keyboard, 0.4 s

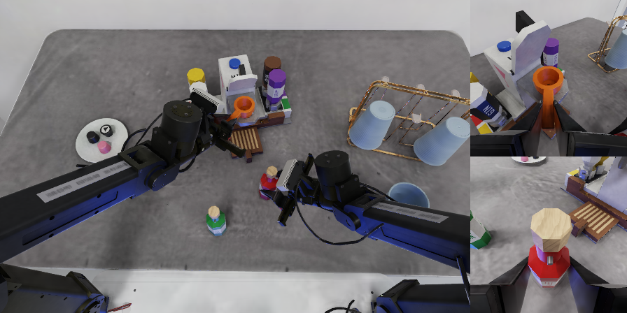R 73 669 270, -71 59 39, 48 -1 88, 40. L -19 552 372, 53 48 69, 80 -1 -60, 14. Camera 726, -1 89 46, 100 1 0

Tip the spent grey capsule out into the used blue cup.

R> d20 r9 s10 e7 x40 L> d1 f10 w2 x14
